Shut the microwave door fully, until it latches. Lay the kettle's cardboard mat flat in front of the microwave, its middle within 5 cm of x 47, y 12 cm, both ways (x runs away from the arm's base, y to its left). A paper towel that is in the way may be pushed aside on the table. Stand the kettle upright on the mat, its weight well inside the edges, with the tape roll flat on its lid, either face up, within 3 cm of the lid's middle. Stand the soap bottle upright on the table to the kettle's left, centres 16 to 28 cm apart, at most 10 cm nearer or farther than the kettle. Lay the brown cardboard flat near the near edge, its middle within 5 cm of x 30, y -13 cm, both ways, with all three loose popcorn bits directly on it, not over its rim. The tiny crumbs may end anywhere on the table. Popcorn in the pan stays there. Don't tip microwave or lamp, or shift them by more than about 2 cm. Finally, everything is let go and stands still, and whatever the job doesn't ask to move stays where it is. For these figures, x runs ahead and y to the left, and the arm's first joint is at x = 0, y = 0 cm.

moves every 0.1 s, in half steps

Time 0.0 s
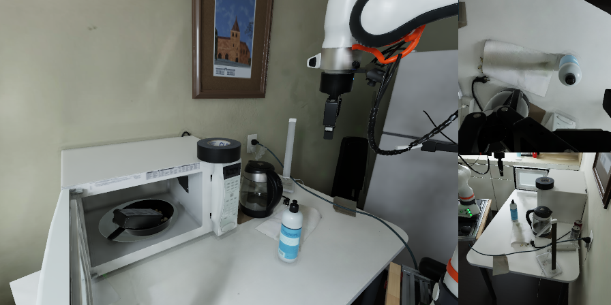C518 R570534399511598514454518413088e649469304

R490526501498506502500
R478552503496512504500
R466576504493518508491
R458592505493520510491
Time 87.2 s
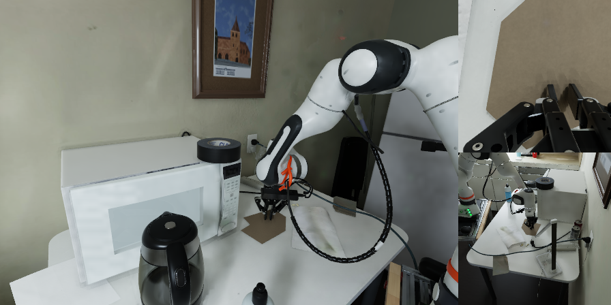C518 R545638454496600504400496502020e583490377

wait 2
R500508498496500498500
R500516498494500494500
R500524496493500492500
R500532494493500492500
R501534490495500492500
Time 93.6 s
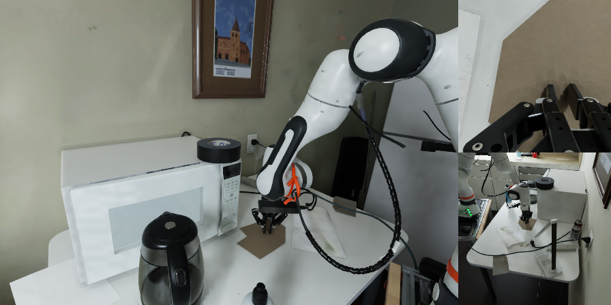C518 R540638431498600504400498501020e579484367

R516534411490506493500
R516538409490506493500
R514534409490506493500
R514534409490506493500
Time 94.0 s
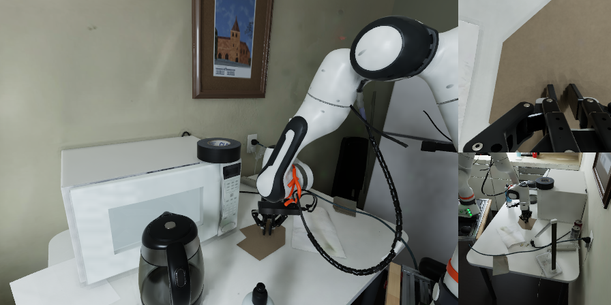C518 R540638429498600504400498501020e579483366

R514538409490506495500
R514538411490506495500
R514538411490506495500
R514540409490506493500
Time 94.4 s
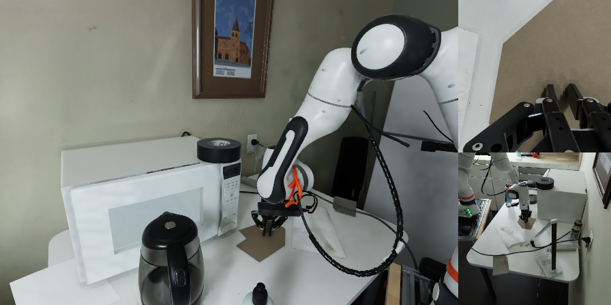C518 R540638427497600504400497501020e579483365

R512540407490506493500
R512540405490506493500
R512542405490506493500
R512542403490506493500e485504489
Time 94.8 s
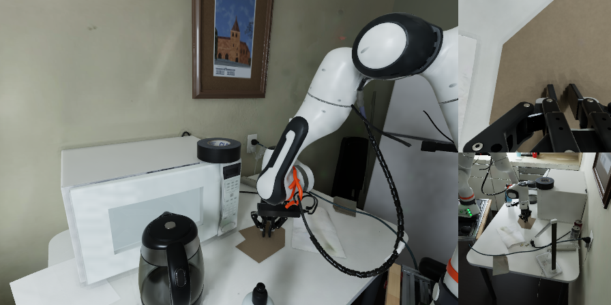C518 R539638426497600504400497501020e579483365

R513544399490508493500
R513548395490508493500e483506489
R511552390490508493500
R513554387488508493500e481508491
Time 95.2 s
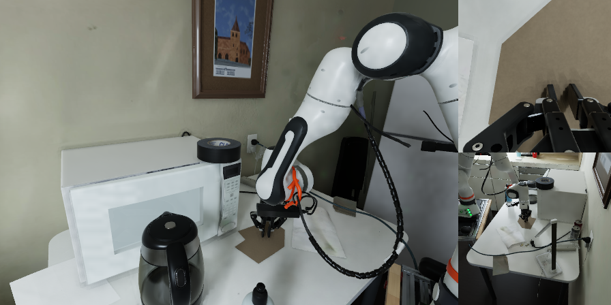C518 R538638425497600505400497502020e578483364

R514556383490506493500e481508491
R513556385488506493500e480510493
R515556385488506493500
R515554387487506491500e480510493
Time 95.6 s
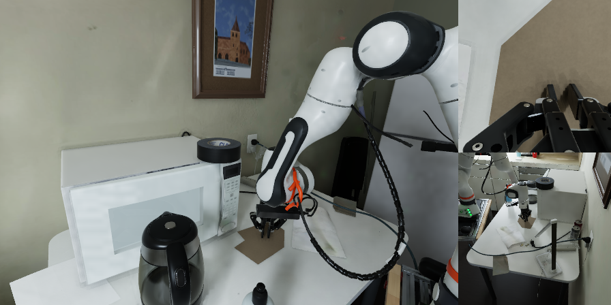C518 R538638424496600506400496502020e578483364

R517556389487506491500
R517554393487504491500e482512497
R500500500500500500500
R500500500
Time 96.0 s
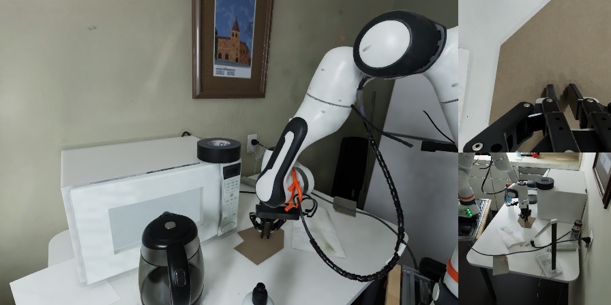C518 R537637424496600506400496503020e578483363

hold
hold
hold
hold
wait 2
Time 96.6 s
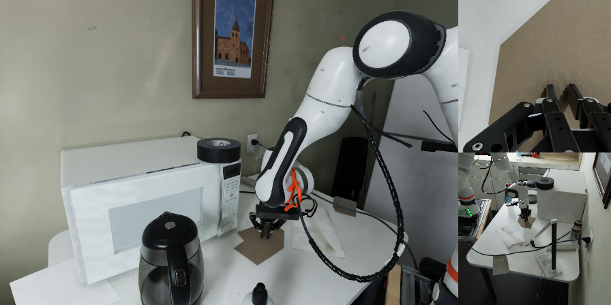C518 R537637424496600506400496503020e577483363

hold
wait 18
R502506496496500498500
R502516496492500495500
R502524496488500493500
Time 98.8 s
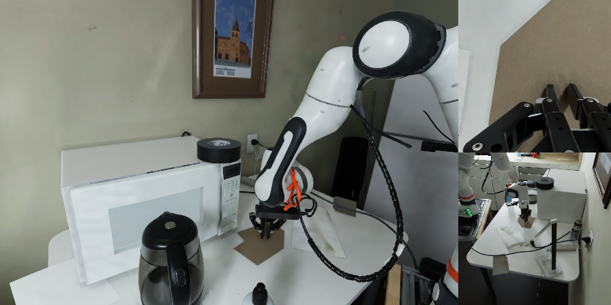C518 R537638423497600504400497503020e577483363

R502532494489500491500
R500534494492500493500
R501536490494500496500
R501538486
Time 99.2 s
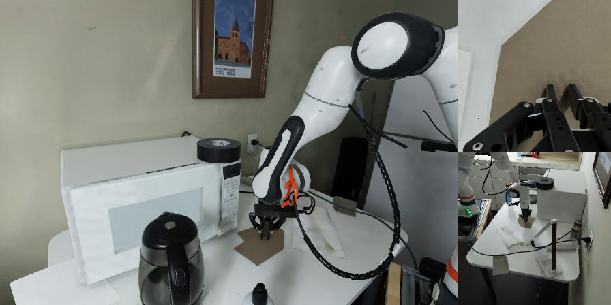C518 R537638423499600501400499503020e577483363

R499540480
R500542476
R500544472
R500546468
R498548464
R499550458
R499550454
R499552450
R497552446
R498550440
R498548436
R498544432
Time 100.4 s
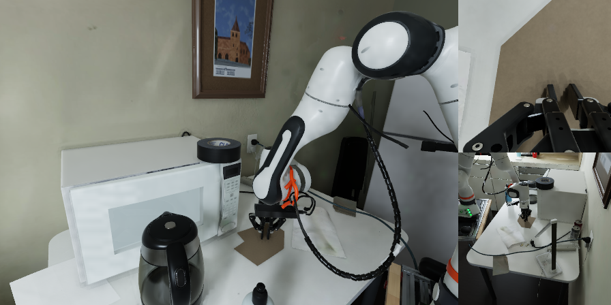C518 R537638423498600502400498503020e577483363

R499542428496500496500
R499540426494500496500
R499536428494502496500
R500532430494502496500
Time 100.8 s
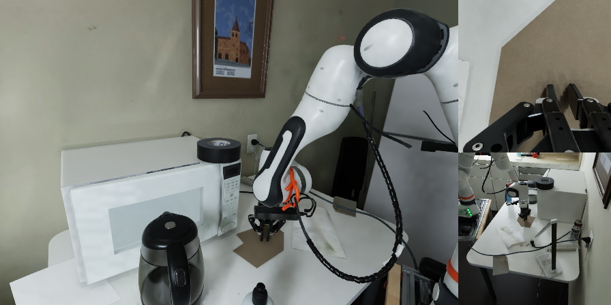C518 R536638420498600502400498501020e577482362

R500536432494504496500
R500540430496504496500e478512493
R501542428496504496500
R501542428496504496500e478512493
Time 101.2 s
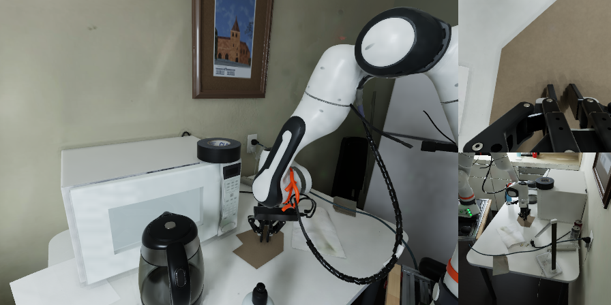C518 R536638418498600501400498502020e576482361

R499542426496504496500
R499540426496504496500
R499542424496504496500e478512493
R499544422496502496500
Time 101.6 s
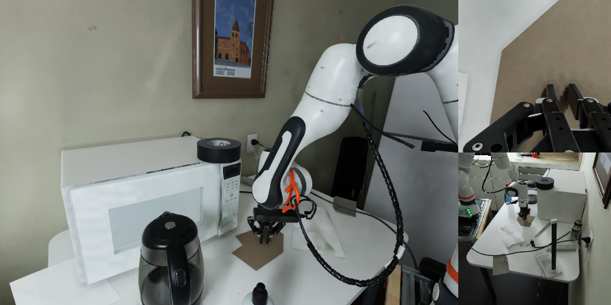C518 R535638417498600501400498502020e576482360

R497544422496502496500e478512493
R497548420496502496500
R499546422496502494500e478514495
R499546422496502494500e478514497
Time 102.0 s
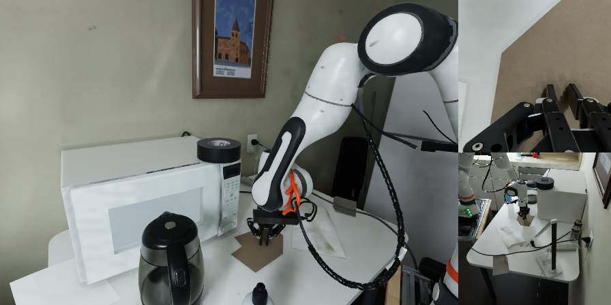C518 R535638414498600502400498502020e575481358

R499546424494502494500
R499544424494502494500
R499542424494502494500
R499542422494502494500e478512493
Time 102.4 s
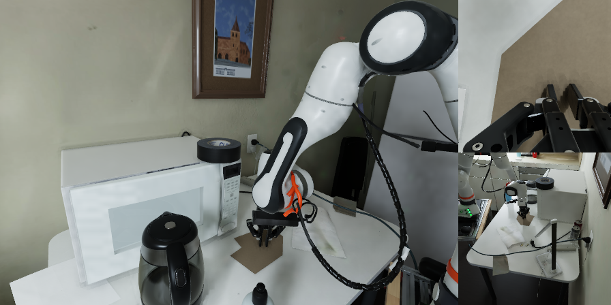C518 R534638413498600502400498503020e575481358

R499542420494502494500e478512493
R497546418494502494500e476516494
R497548416494502496500
R496548412494502496500e474516494
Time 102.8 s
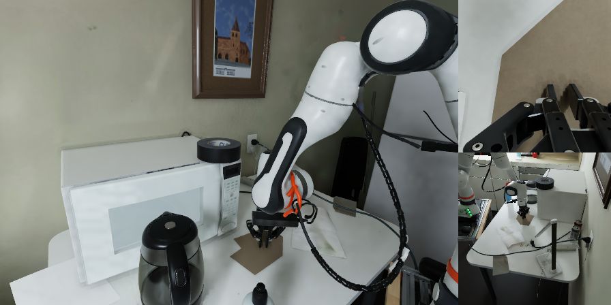C518 R534638412498600502400498503020e575481357

R496548412494502494500
R496546412494502494500e476514492
R496546412496500494500e476514492
R496546410496500494500e478514495
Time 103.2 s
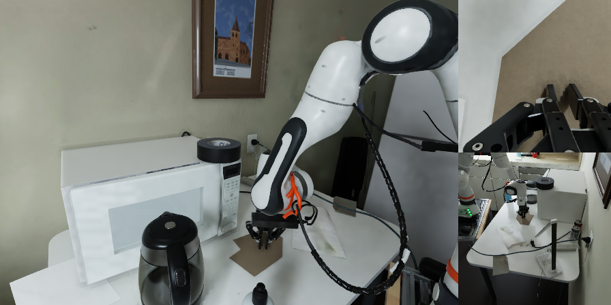C518 R533638410498600501400498503020e574481356

R494546409496502494500
R492550405496502496500e474516494
R490548403e476516492
R496552412496502494500e476518498
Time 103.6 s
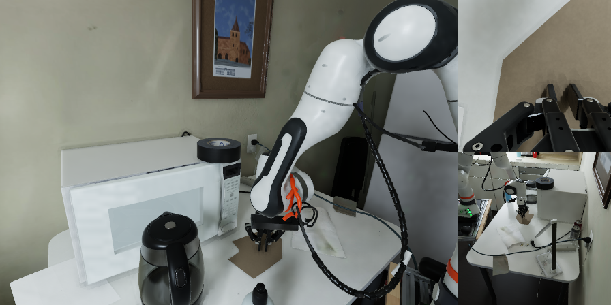C518 R533638407498600501400498503020e574480354

R496552414496502496500
R492556409496502496500e474520500
R492554407e474520500
R490556407e474522502
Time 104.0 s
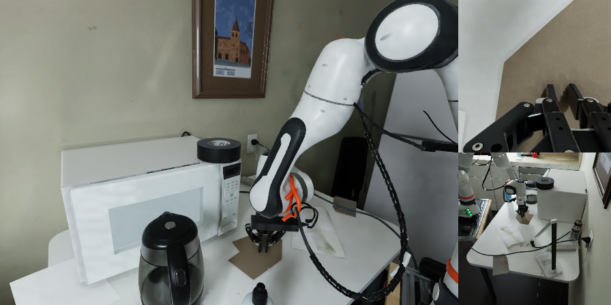C518 R533638406498600501400498504020e574480353

R490556405
R488558403e472522502
R486558403e472522502
R482564399e468526504
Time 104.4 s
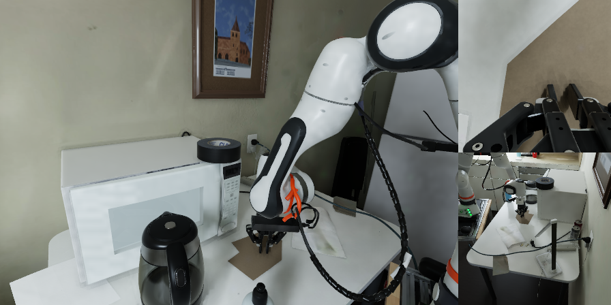C518 R534638405499600500400499504020e574480353

R481558397
R473566390e466528502
R469566390e466528502
R463570383e464532504
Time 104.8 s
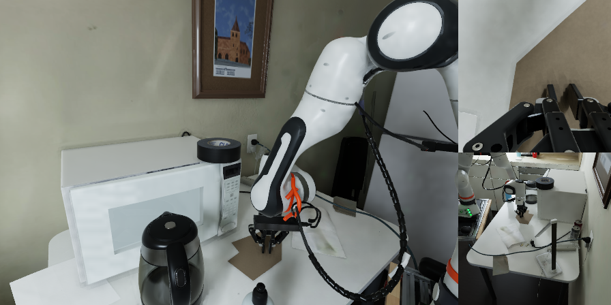C518 R535638404499600500400499505020e574480352

R459570383
R500500500500500500500
R500500500
R506500506
